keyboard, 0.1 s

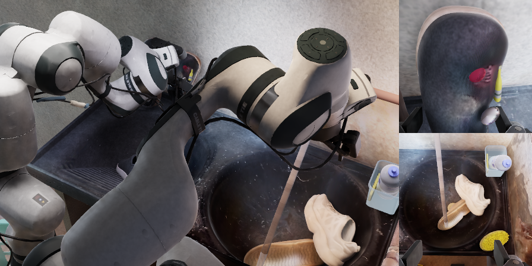R 239 674 730, 20 91 37, 87 1 -48, 89. L -68 956 1346, 41 74 53, 80 -1 -60, 89. Camera 1085, 0 65 76, 100 0 0

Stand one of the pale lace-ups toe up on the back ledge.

-
